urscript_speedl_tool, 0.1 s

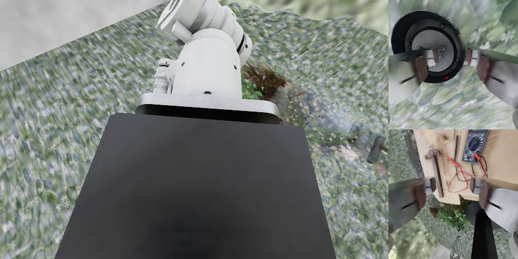R 506 361 -422, 35 91 24, -75 42 -51, 101. L -134 1217 710, 0 100 1, -18 1 -98, 88. Base. Head 95 62. Camera 1229, 0 88 47, 100 0 0

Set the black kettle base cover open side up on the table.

speedl(in_tool([0.000, 0.000, 0.000, 0.00, 0.00, 0.00]), a=5) # right
rq_move(1) # right
speedl(in_tool([0.000, 0.000, 0.000, 0.00, 0.00, 0.00]), a=5) # left
rq_move(65) # left
set_base([0.000, 0.000, 0.00])
set_head([0.00, 0.00])
